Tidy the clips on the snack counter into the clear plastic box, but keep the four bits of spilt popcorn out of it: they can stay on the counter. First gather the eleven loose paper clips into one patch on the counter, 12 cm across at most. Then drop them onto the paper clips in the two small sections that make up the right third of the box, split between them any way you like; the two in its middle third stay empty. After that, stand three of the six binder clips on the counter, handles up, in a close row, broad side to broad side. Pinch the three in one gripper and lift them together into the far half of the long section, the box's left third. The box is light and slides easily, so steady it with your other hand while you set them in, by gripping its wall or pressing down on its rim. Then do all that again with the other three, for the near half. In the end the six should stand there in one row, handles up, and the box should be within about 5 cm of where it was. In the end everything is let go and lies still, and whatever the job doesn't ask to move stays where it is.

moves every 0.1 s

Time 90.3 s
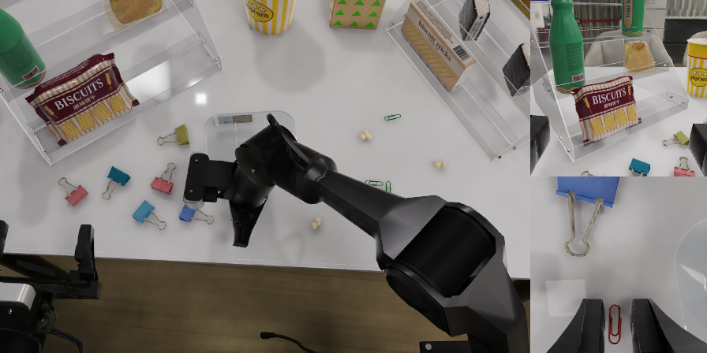C569 R489714316480598501512501599015 L430669298507503600600505493090

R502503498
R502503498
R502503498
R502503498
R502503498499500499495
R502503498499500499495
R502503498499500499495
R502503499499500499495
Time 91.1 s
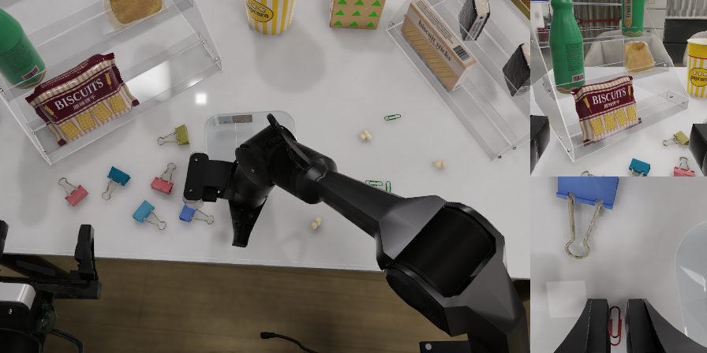C569 R489714316479598501512501599006 L430669298507503600600505493090

R503503498499500499495
R503503499499499499495
R503503499
R503502499
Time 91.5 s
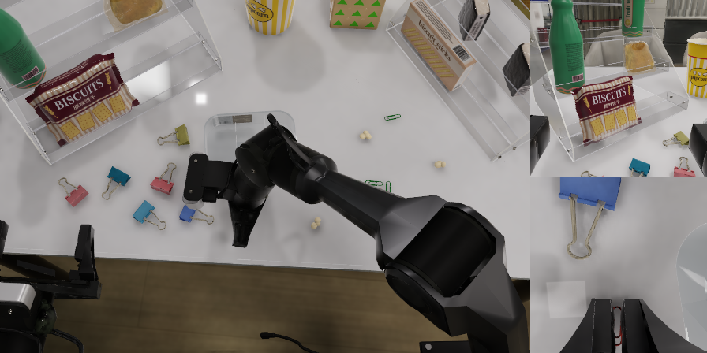C569 R489714316479598501512501599003 L430669298507503600600505493090

R502502499
R502491498499500499508
R502479498
R502480499
R501481500
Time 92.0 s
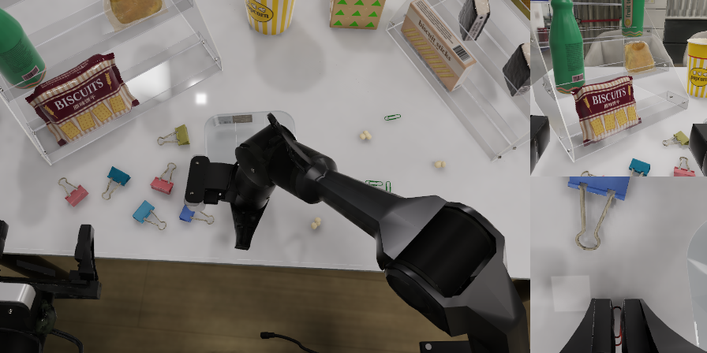C569 R490714314481598498511504599004 L430669298507503600600505493090

R497481504
R496481505503501502500
R496481506503501502500
R496481506503501502500
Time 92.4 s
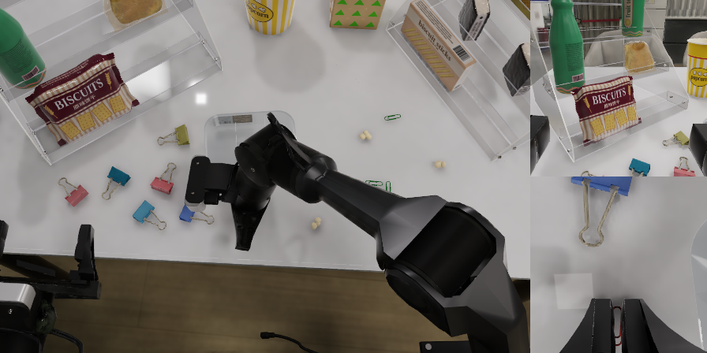C569 R490713314482598497512505599004 L430669298507503600600505493090

R496483506503500503500
R496486505503500503500
R497492504
R498497502
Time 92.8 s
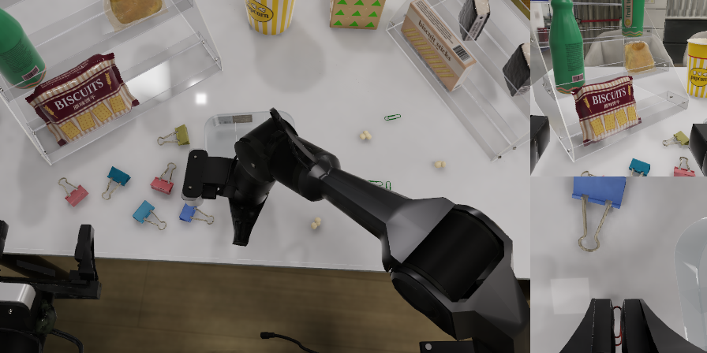C569 R489710315480598499512503599004 L430669298507503600600505493090

hold
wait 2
R506498501500504500500
R512495502500508500500
R520496504500515499500
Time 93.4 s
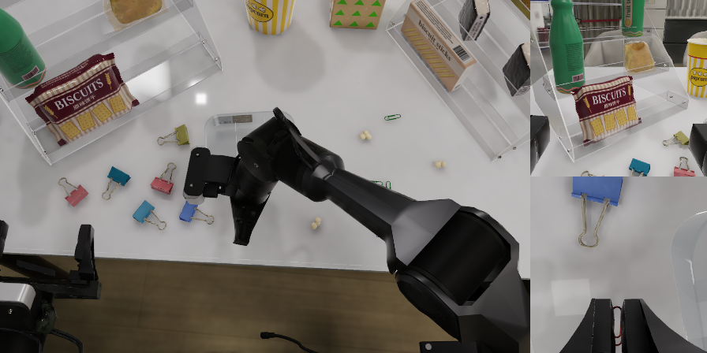C569 R490708315480598500514503599004 L430669298507503600600505493090

R524499506500521499500
R529502509500525500500
R533503510501526500500
R536503511501526501500
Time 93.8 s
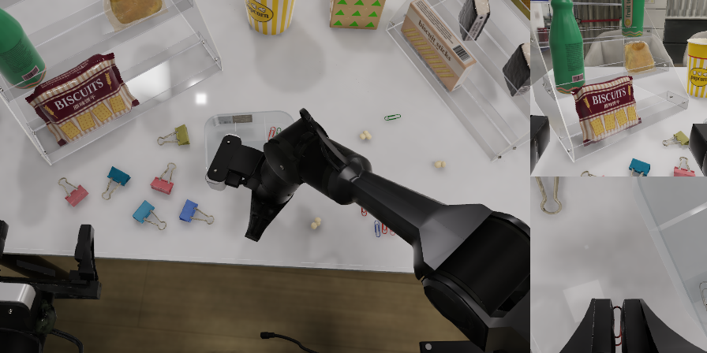C569 R500707316482598505540503591004 L430669298507503600600505493090

R538504512501525500500
R539505512501525500500
R539505512501525500500
R539505511501525500500
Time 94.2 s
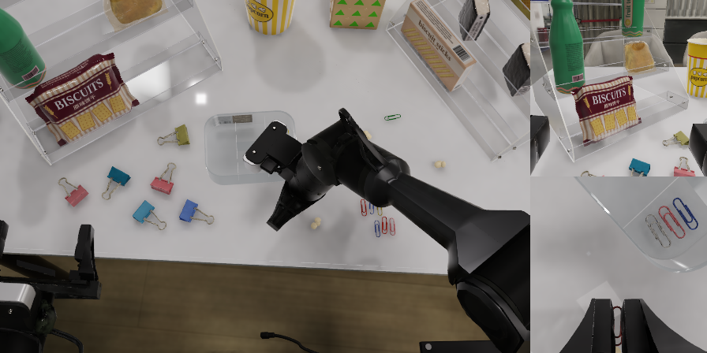C569 R513706318485598510564502577004 L430669298507503600600505493090

R539506511501525500500
R539506511501525500500
R540507511501525500500
R540507510501525500500
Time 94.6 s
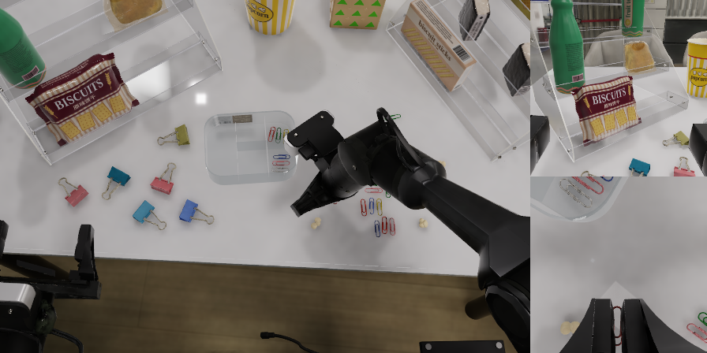C569 R525706321488598515583501556004 L430669298507503600600505493090

R540507510501525500500
R540507510501525499500
R540508510501525499500
R539509509501524499500
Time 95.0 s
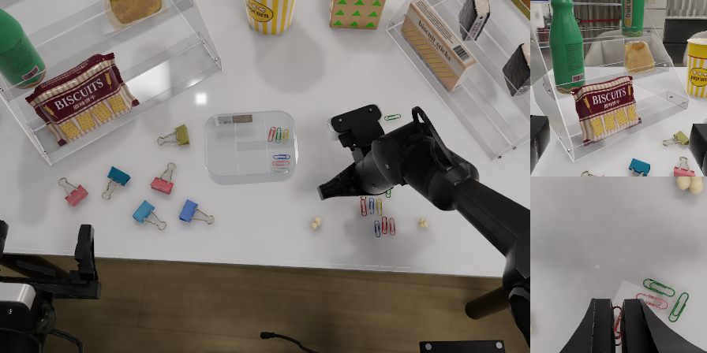C569 R537706323493598518595501531004 L430669298507503600600505493090

R535510508501521499500
R527509507501516499500
R523510506500515499500
R520510505500514499500
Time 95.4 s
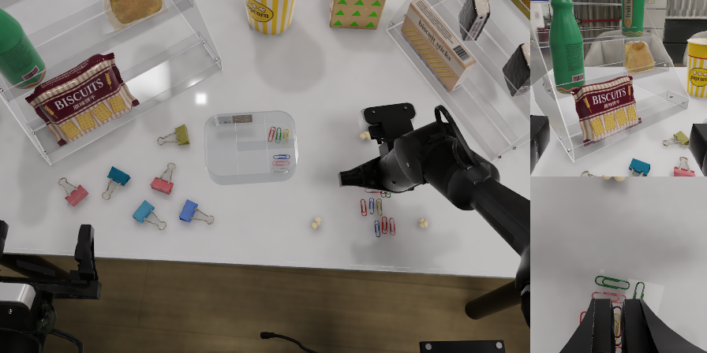C569 R546706324498598520599500511004 L430669298507503600600505493090

R518511504500513499500
R514511503500510499500
R511512503500507499500
R510513503500505499500
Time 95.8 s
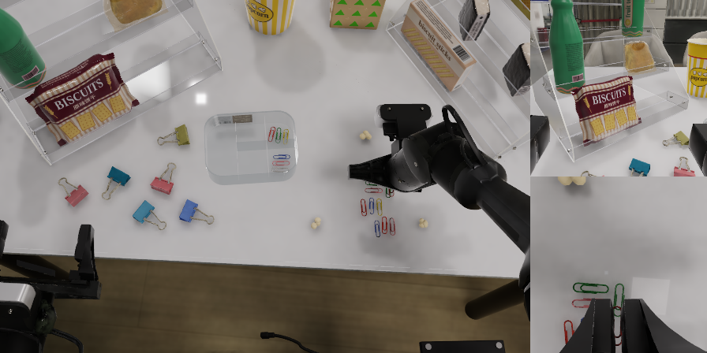C569 R549707325500598520600500500004 L430669298507503600600505493090

R509515503500504499500
R509517502500504499500
R509517501500503498500
R507516501
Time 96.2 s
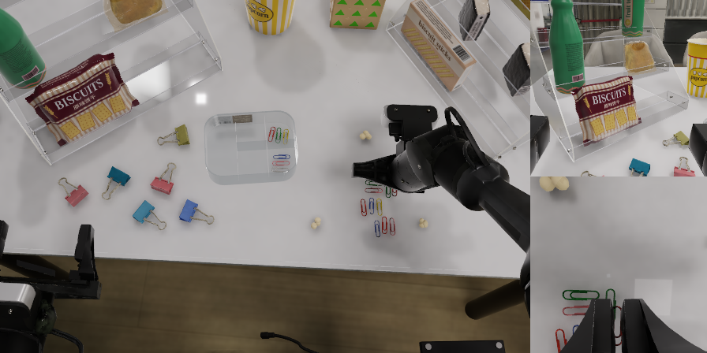C569 R551708325500598521600501495004 L430669298507503600600505493090

R505513501
R504512500
R504512500
R504512500
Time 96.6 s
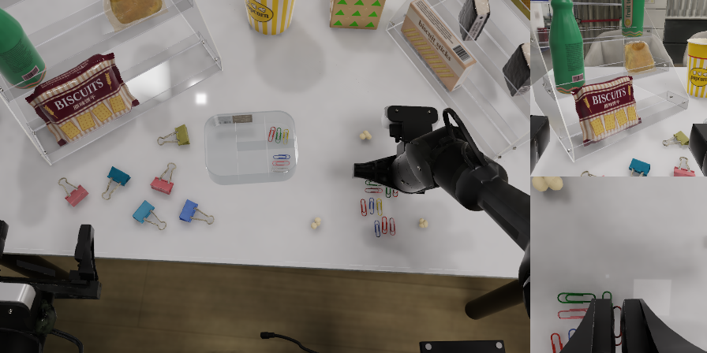C569 R551710325501598521600500494004 L430669298507503600600505493090

R503510500
R502505500
R501502500
hold
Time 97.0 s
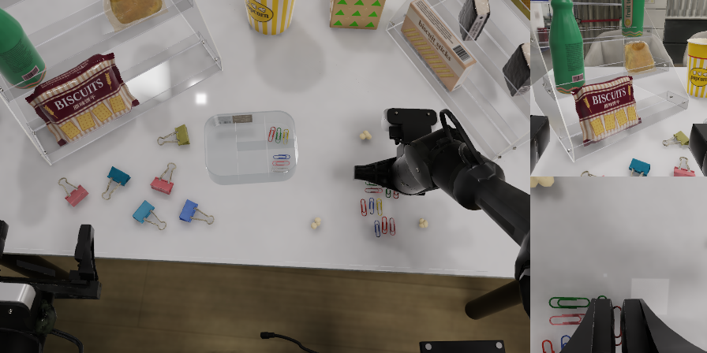C569 R552712325502598521600499495004 L430669298507503600600505493090

hold
hold
R500500500500500500515
R500500500499500500515
R500500500500500500509
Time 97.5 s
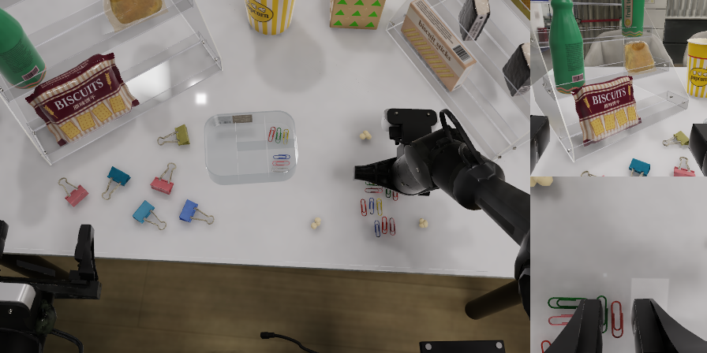C569 R552712325502598520600499495017 L430669298507503600600505493090

hold
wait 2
R500494502500504501500
R500488503500507501500
R500486507500514501500
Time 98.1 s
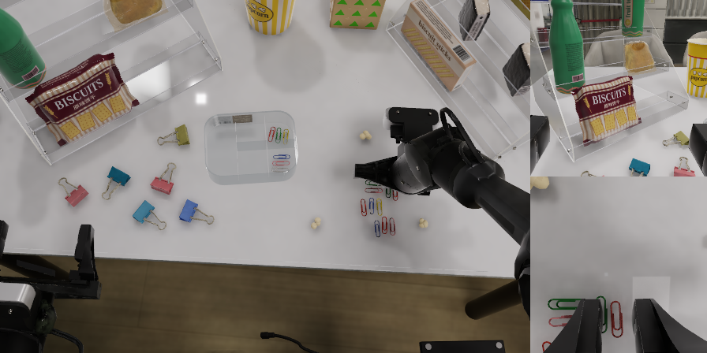C569 R552711326503598520600499490017 L430669298507503600600505493090

R499484511501520502500
R499485516501523502500
R499487518501523501500
R499490522500523501500
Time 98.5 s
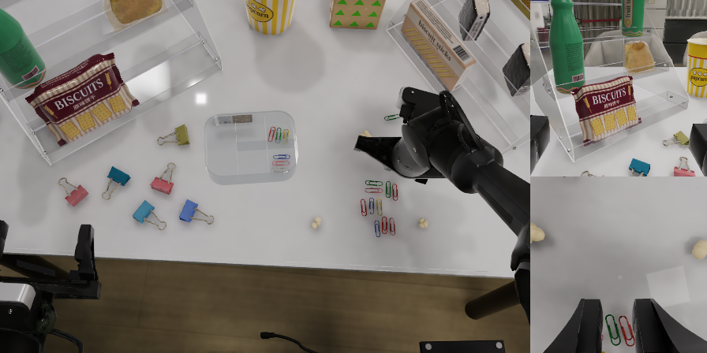C569 R553707331506598520594502466017 L430669298507503600600505493090

R500490524500523500500
R500491526500523500500
R500492526500523500500
R500493527500523501500
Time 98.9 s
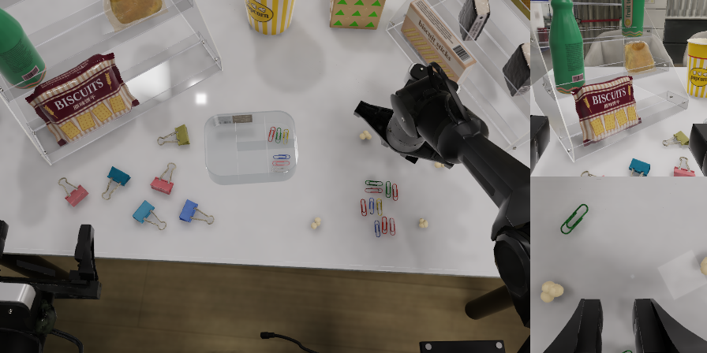C569 R552706339510598519584502445017 L430669298507503600600505493090

R500493527501523501500
R502493526501523500500
R503494523501523500500
R504493516500517499500
